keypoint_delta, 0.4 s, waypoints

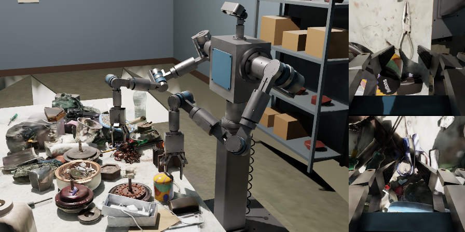R -308 898 1990, -1 100 0, -100 -1 7, 53. L -3 859 1550, 0 100 -1, 98 0 18, 58. Camera 909, 0 34 94, 100 0 0

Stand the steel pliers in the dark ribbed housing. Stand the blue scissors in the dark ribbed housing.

R500500500459499503541500497 L499498497508500499492500501
